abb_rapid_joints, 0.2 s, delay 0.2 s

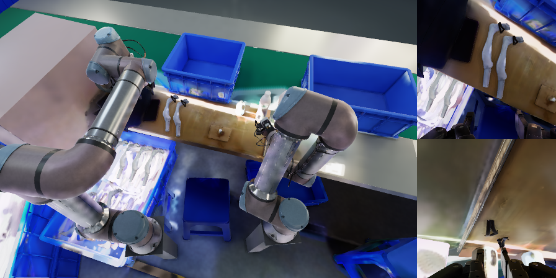R joints 59 -63 152 -225 -67 -19, 505 -333 59, 78 -1 -63, 2 100 1, 24. L joints 77 -85 87 -97 -101 -199, 553 266 323, 3 -20 -98, 12 -97 21, 56. Camera -180 22 1066, 53 -3 -85, -7 -100 -1
T_ROB_R: MoveAbsJ [58.9,-63.4,152.0,-225.0,-67.0,-19.3], vmax, fine, tool0;
T_ROB_R: g_MoveTo 24.1;
T_ROB_L: MoveAbsJ [77.5,-85.1,87.2,-96.8,-101.0,-199.3], vmax, fine, tool0;
T_ROB_L: g_MoveTo 56.0;

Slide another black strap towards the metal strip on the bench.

T_ROB_R: MoveAbsJ [59.0,-59.2,151.6,-228.8,-67.0,-19.2], vmax, fine, tool0;
T_ROB_R: g_MoveTo 24.4;
T_ROB_L: g_MoveTo 56.2;
